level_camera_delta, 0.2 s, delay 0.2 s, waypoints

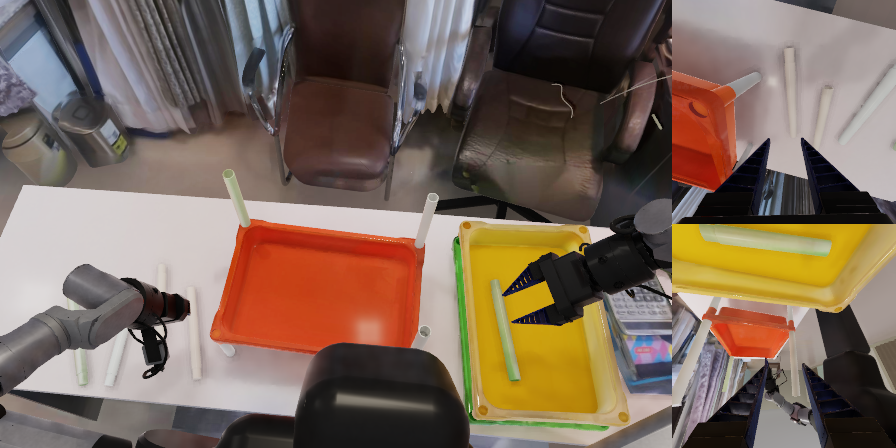R 317 887 314, -64 76 -11, 17 0 -99, 51. L -364 1062 359, 13 98 16, -98 15 -13, 47. Camera 1204, -1 87 49, 100 1 0

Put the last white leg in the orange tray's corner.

R499500500500499500501 L493573488485495497499
